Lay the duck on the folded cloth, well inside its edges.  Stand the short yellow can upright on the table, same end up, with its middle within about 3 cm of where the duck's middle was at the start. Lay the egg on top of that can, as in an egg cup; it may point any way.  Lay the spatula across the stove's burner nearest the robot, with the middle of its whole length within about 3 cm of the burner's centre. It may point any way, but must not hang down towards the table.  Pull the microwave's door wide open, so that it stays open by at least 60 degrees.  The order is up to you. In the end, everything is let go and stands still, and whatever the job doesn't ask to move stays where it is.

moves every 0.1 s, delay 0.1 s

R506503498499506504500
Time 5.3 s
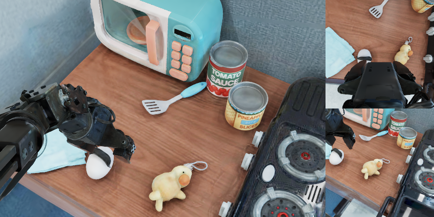C553 R482621324527594523409517537051

R513508495498513508500
R523512493496522512500
R529515491494528515500
R532516491493531516500
R532516490492531515500
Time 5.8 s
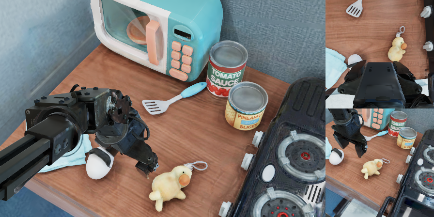C553 R491625322516598514423503563051

R526514491491525512500
R520512493492520510500
R510507497496512506500
R503504499498505503500
hold
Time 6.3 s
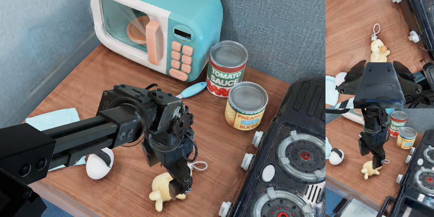C553 R501630318504600502446500584051

hold
hold
hold
hold
hold
hold
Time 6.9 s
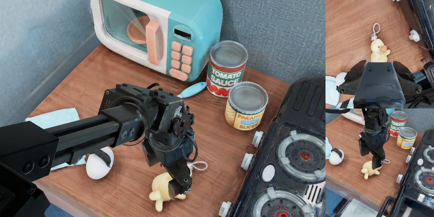C553 R501630318502600501447500585051

hold
R499509499
R498519499500501501500
R498523500
R497523497
R498518498
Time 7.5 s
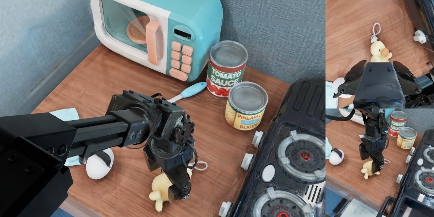C553 R501636319501600501448500586051

R498513498
R498507498499500501460
R498503499499500500460
R499501499500500500464
R499501498500499500471
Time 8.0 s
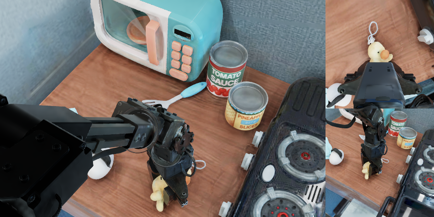C553 R501641319500600501450500586030

R499501499500499500471
R499501499500499500471
hold
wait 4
R499488500500498499490
R499477500
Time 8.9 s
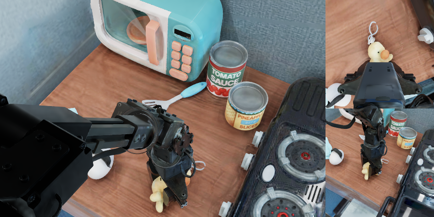C553 R501641318500600500450500586030

R489464505501492499490
R480455512502486498490
R472459516502473498490
R467467516502464498490
R468480513501462499490
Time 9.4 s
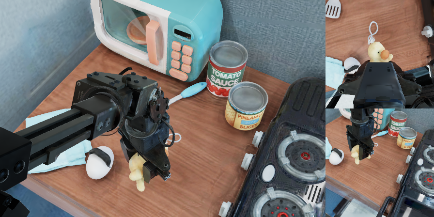C553 R491625321500600500430500571030

R471488511501461499490
R473495508501462499490
R473497508501462499490
R473498508501462499490
R473498508501461499490
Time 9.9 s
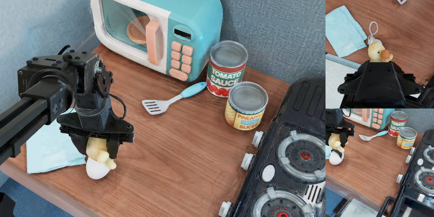C553 R476622325499600500400500510030

R474499509501461499490
R474500509502462499490
R474506510501462499490
R475509512501461499490
R480521516501467499490
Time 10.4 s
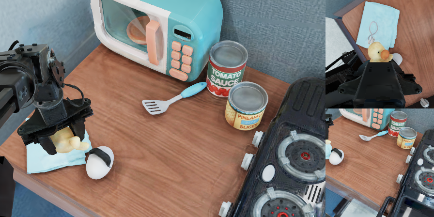C553 R463623329499600501418500443030

R485531520501472499490
R492533517499479499490
R495529515500486499490
R497519510501493499490
R498512504
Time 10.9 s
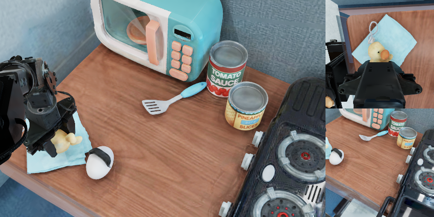C553 R458637337500600501444500417030

R499504503501498499517
R500500502500498499517
R500500502500498499513
R499500502
R499499502
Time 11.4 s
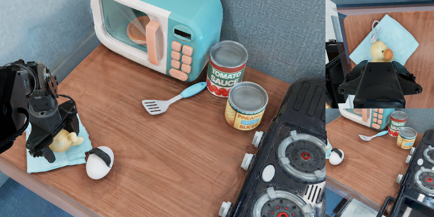C553 R458639337500600501445501417045

R499499502
hold
hold
hold
hold
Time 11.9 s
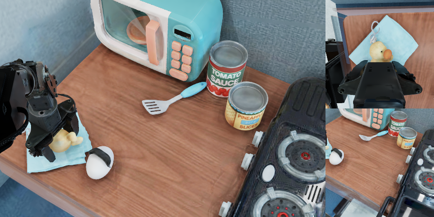C553 R458639338500600501446501416045

hold
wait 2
R500488500
R500477501
R512467507501491500500
R524460515503483499500
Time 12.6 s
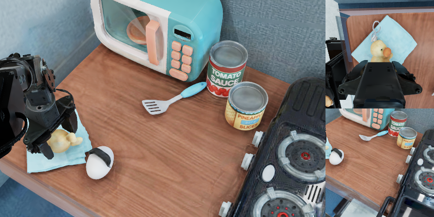C553 R458635338501600500450500413045

R539475522504476498500
R550491526504469497500
R553503525502468496493
R553510525501468496493
R552511524501468495493
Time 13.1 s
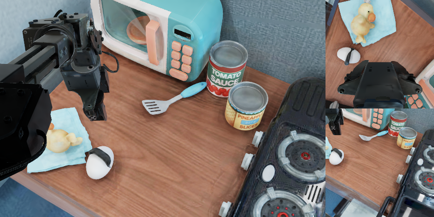C553 R478626349505600507507506400041

R552510525501468495500
R552511525500468495494
R552512525501469494500
R541518518501478495500
R530523513500486497500
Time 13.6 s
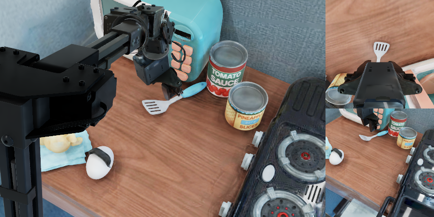C553 R502632361510599512565502424032

R515515506499494499500
R507505501
R504500499
R503498500
R503498500
R504498500
R503499499
R502499500
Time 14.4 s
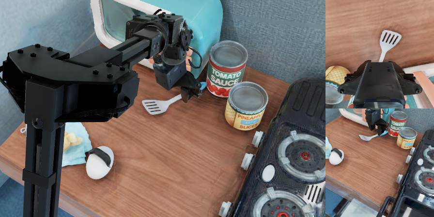C553 R508637364511599511572500431032

hold
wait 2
R502507501
R505513503
R504514503
R502514500
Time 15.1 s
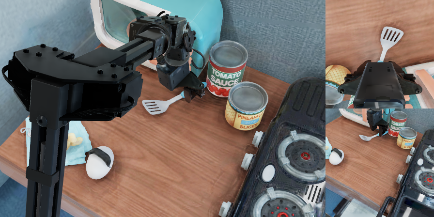C553 R509639364511599512572501430032

R500511500
R500509501
R500506500
R500503500
hold
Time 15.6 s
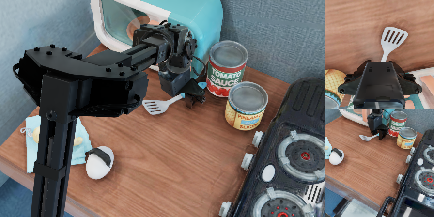C553 R510643365511599512572500430032

R500502500
R500502500
R500501500500500500468
R499501500500500500468
R499502499500500500483
R500501499500500500485
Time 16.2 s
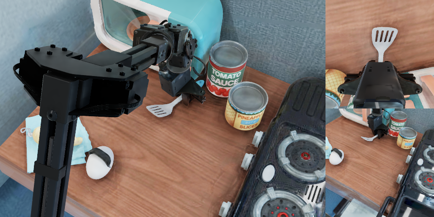C553 R510643365511599513572501430016

R499501499499500500485
R499500500500500500485
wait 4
R498496493
R495493485
R493491474
R493489469
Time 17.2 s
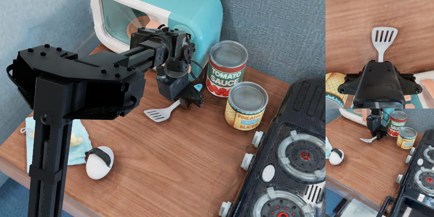C553 R508643361511599512572500430016

R500477467500507500490
R507467466500513501490
R516457466500520501490
R520453463500524501490
R528463459500529501490
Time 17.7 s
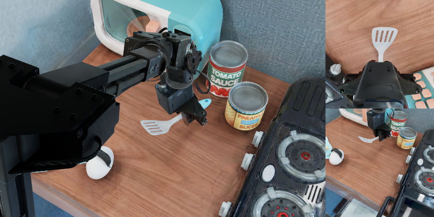C553 R510628344512599509557501418016

R534473455500534501490
R538487453499537500490
R540495453499538500490
R540500453499537500490
R540500452499537499490
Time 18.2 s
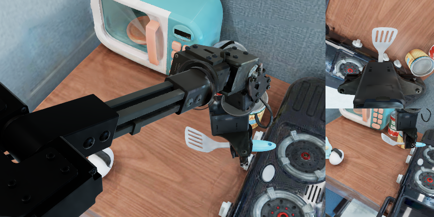C553 R529619322515599501497502400016

R536510456499532499490
R533518460499526499490
R524522470499517500490
R517523479499510500490
R509517490500505500490
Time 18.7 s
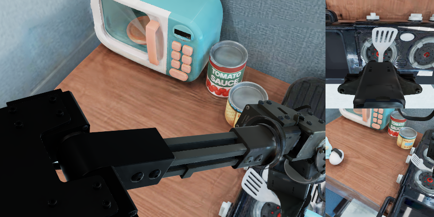C553 R544625302515599493454501411016

R502513496
R500506499500501500514
R499503499500501500513
R499501499500501500509
hold
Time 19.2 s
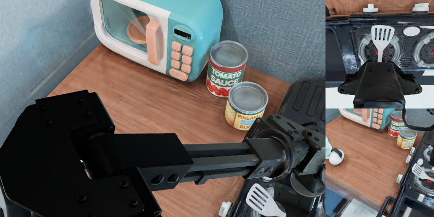C553 R546629301516599493452502412027

hold
hold
hold
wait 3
R500488500
R500476500
